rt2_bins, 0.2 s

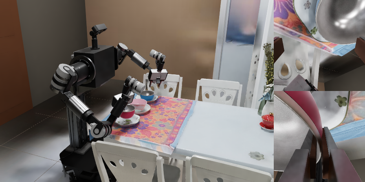R 292 -240 109, -35 27 -90, -50 -86 -7, 4. L 391 279 144, -31 32 -90, -81 -58 7, 73. Camera 940 -1681 836, -32 88 -34, 94 34 0

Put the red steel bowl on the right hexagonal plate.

0 128 128 119 128 128 128 255 128 128 128 128 128 128 3
